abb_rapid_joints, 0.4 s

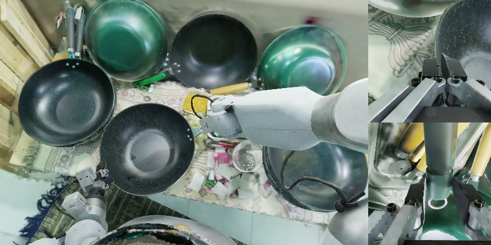R joints -116 -84 60 103 50 -43 -18, 545 -136 130, 49 -24 -84, 80 50 32, 29. L joints 105 -37 -10 -137 -55 -22 -60, 303 306 79, 80 26 -54, 47 -83 29, 6. Camera 131 -7 939, 39 7 -92, 19 -98 0
T_ROB_R: MoveAbsJ [-116.1,-83.5,60.3,103.2,50.0,-42.8,-18.4], vmax, fine, tool0;
T_ROB_R: g_MoveTo 28.7;
T_ROB_L: MoveAbsJ [105.2,-37.3,-10.1,-136.9,-55.2,-21.9,-59.8], vmax, fine, tool0;
T_ROB_L: g_MoveTo 5.9;

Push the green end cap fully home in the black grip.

T_ROB_R: MoveAbsJ [-116.9,-84.2,51.4,116.7,66.5,-42.8,25.8], vmax, fine, tool0;
T_ROB_R: g_MoveTo 10.4;
T_ROB_L: g_MoveTo 0.0;
